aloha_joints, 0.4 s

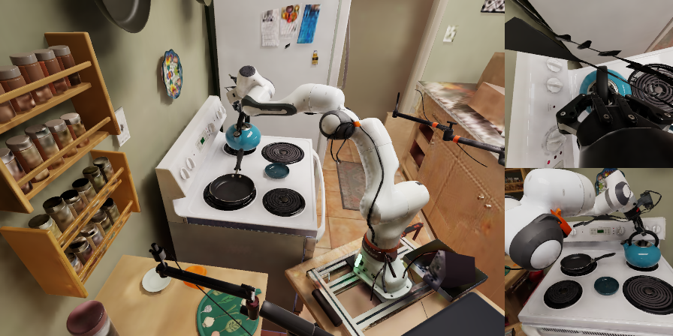R joints -1 44 33 -57 -48 120 -101, 844 201 218, 53 -15 -84, -63 -73 -26, 29. Camera -442 732 847, 74 -34 -58, -41 -91 0
[-0.014, 0.761, 0.578, -0.988, -0.829, 2.102, -1.763, 0.33]

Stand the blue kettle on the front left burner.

[-0.020, 0.727, 0.584, -0.998, -0.814, 2.082, -1.788, 0.00]
